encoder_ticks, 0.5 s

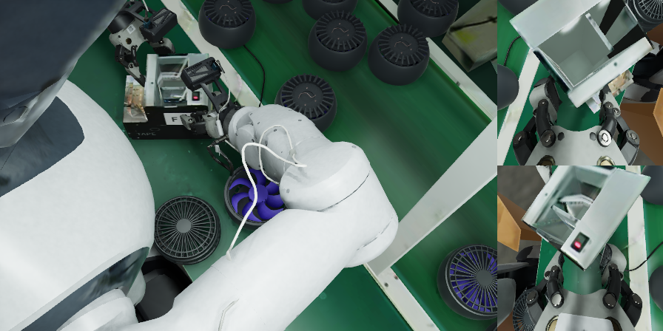R joints 8 -96 -53 -76 11 -19 -9, 317 185 101, -15 78 -60, 98 3 -20, 70. L joints -36 -34 93 -99 35 -21 31, 298 314 108, 16 -65 -75, -94 -32 8, 72. Camera 92 -301 1025, 24 33 -92, 81 -58 0
2136,961,1449,1184,2179,1827,1943,70,1643,1663,3101,922,2443,1813,2401,72

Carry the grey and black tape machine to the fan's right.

2132,954,1462,1186,2179,1819,1933,60,1641,1664,3090,914,2439,1814,2407,61
